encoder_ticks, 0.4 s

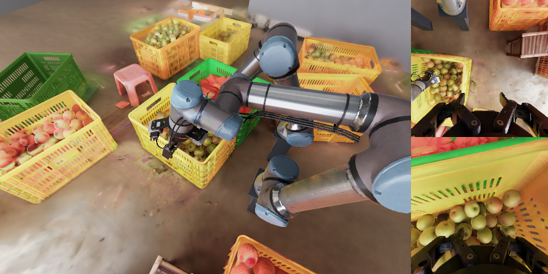R joints 100 -59 119 -145 -106 -57, 474 -55 242, -3 -28 -96, -93 36 -8, 80. L joints 95 -110 118 -113 -91 5, 398 361 591, 26 0 -97, 0 100 0, 87. Camera 106 658 1191, 29 -53 -80, -88 -48 0
3186,1374,3405,397,845,1400,80,3125,800,3389,764,1014,2106,87

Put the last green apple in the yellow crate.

3173,1415,3409,355,847,1390,80,3125,800,3389,764,1014,2106,88
